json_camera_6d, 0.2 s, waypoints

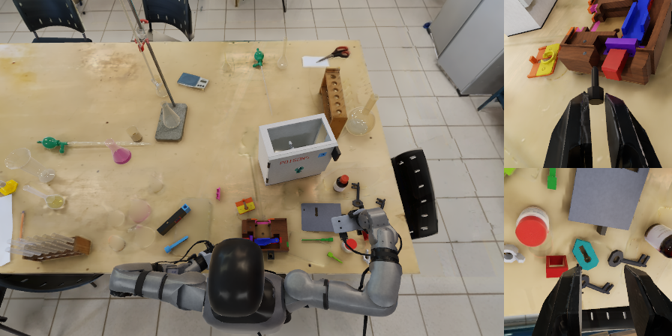R 333 172 870, 4 20 98, -20 -96 20, 31. L -89 277 940, 70 -34 63, 44 90 0, 11. Camera 1024, -1 -44 -90
{"right": {"position": [0.333, 0.172, 0.870], "rotation": [-0.979, 0.203, -0.001, -0.199, -0.959, 0.203], "gripper": 0.031}, "left": {"position": [-0.089, 0.277, 0.940], "rotation": [0.562, -0.274, -0.781, 0.436, 0.900, -0.002], "gripper": 0.011}}

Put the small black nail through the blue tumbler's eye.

{"right": {"position": [0.333, 0.173, 0.869], "rotation": [-0.979, 0.203, -0.005, -0.200, -0.959, 0.201], "gripper": 0.031}, "left": {"position": [-0.049, 0.250, 0.931], "rotation": [0.438, 0.476, -0.762, -0.127, 0.872, 0.472], "gripper": 0.000}}
